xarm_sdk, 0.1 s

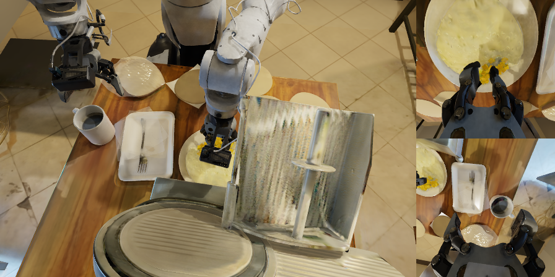R 461 -196 178, 46 7 -88, 14 -99 0, 119. L 522 96 36, 24 -6 -97, -25 -97 0, 19. Camera 813 73 664, -45 0 -89, 0 100 0
right.set_servo_cartesian([461.0, -196.0, 177.7, -179.9, -27.9, 8.2])
right.set_gripper_position(845)
left.set_servo_cartesian([522.4, 95.5, 36.4, -179.8, -14.4, -14.7])
left.set_gripper_position(135)

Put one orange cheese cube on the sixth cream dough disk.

right.set_servo_cartesian([460.9, -195.8, 177.8, -179.8, -27.9, 8.0])
right.set_gripper_position(847)
left.set_servo_cartesian([522.4, 95.7, 23.2, -180.2, -14.3, -15.1])
left.set_gripper_position(132)
